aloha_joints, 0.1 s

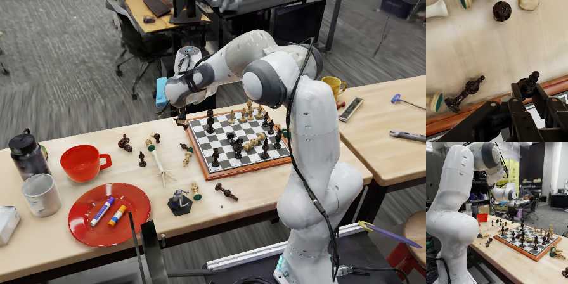R joints 18 19 1 -112 1 144 122, 634 222 95, 20 10 -97, 95 -25 17, 21. Camera -514 458 965, 73 -24 -64, -31 -95 0
[0.312, 0.329, 0.018, -1.950, 0.013, 2.518, 2.134, 0.24]

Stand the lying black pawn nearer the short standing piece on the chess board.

[0.145, 0.176, 0.148, -2.237, 0.429, 2.779, 1.751, 0.00]
